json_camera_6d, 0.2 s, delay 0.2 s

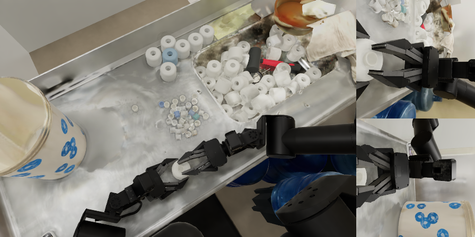R 19 143 680, -92 39 0, -37 -88 30, 26. L 4 161 711, 82 -33 48, 50 82 -29, 55. Camera 880, 0 -33 -94
{"right": {"position": [0.019, 0.143, 0.680], "rotation": [-0.121, -0.277, -0.953, -0.371, -0.878, 0.302], "gripper": 0.026}, "left": {"position": [0.004, 0.161, 0.711], "rotation": [0.297, -0.473, -0.830, 0.497, 0.818, -0.288], "gripper": 0.055}}

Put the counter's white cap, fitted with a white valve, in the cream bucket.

{"right": {"position": [0.022, 0.139, 0.672], "rotation": [-0.116, -0.277, -0.954, -0.373, -0.878, 0.300], "gripper": 0.026}, "left": {"position": [0.004, 0.161, 0.711], "rotation": [0.297, -0.472, -0.830, 0.497, 0.819, -0.288], "gripper": 0.040}}
